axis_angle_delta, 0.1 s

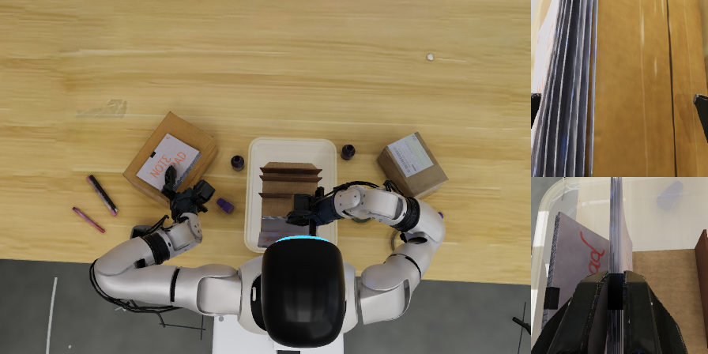R 165 11 151, -6 71 -71, 100 0 -10, 7. L 268 263 84, 85 21 -48, -31 -54 -78, 83. Camera -42 50 1091, 30 2 -95, 3 -100 -1

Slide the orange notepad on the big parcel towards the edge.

right position: -0.8 0.2 -2.3; rotation: 0.05 -1.00 0.00 5.1; gripper: 0.0
left position: 0.3 0.5 -1.1; rotation: -0.92 0.34 -0.22 2.0; gripper: 8.4
